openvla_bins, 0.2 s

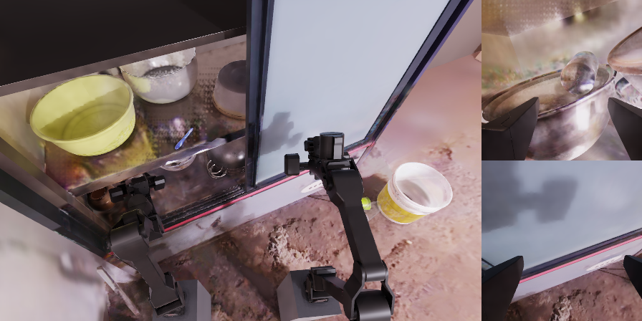R 217 -8 803, -6 -24 97, 100 -6 5, 86. L -398 45 925, -47 -78 42, 84 -23 50, 61. Camera 932, -1 -57 -82

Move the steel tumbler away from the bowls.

128 128 128 128 128 128 255 126 121 132 127 128 136 184
